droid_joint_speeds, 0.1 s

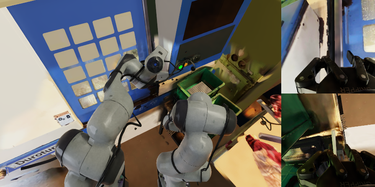R joints -14 8 -4 -166 1 192 -31, 391 -338 48, 29 -11 -95, -17 97 -16, 40. L joints 25 -12 -54 -117 23 152 -53, 592 -119 483, 74 -7 -67, 0 99 -11, 52. Camera -101 -21 1164, 55 -1 -83, -7 -100 -3

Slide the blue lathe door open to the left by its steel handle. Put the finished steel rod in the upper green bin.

[-0.11, 0.11, 0.04, 0.04, -0.10, 0.07, 0.03, 0.54, 0.10, 0.08, -0.07, 0.04, 0.15, 0.01, -0.07, 0.42]
